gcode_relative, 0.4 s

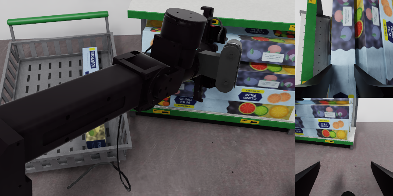R 240 -314 111, 97 -4 -26, -4 -100 -1, 92. L 481 -171 218, 66 -68 -32, -35 9 -93, 37. Camera -48 18 617, 71 -6 -70, -8 -100 0

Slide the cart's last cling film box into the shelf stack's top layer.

T2 G91 G1 X0.7 Y-0.5 Z0.9 A0.0 B0.0 C0.0 S0.0
